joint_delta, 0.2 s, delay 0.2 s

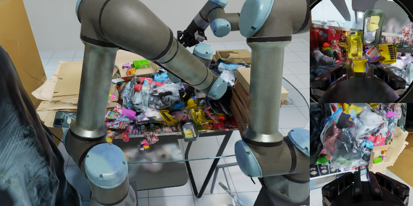R joints 90 -66 88 -133 -63 2, 712 -55 234, 32 46 -83, -13 89 44, 20. L joints 31 -72 115 -138 -80 -59, 438 -63 70, 20 2 -98, -4 100 1, 51. Camera -465 227 784, 79 -10 -61, -13 -99 0

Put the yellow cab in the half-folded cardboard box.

R500500500500500500501 L550435419636493540459
